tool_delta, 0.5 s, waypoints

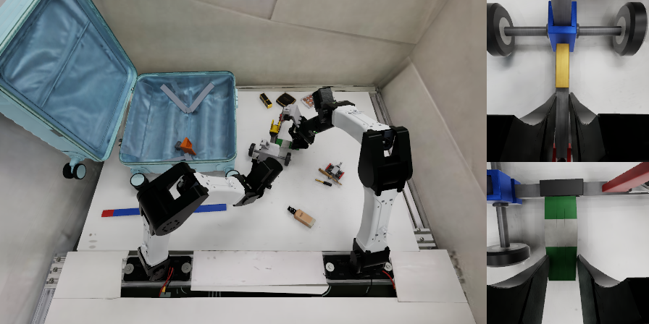R 187 804 555, -63 76 16, 32 7 95, 32. L 70 823 442, 26 54 80, 95 2 -32, 14. Camera 850, -1 86 51, 100 1 0

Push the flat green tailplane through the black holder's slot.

R494502498501498503468 L500501500499500499486
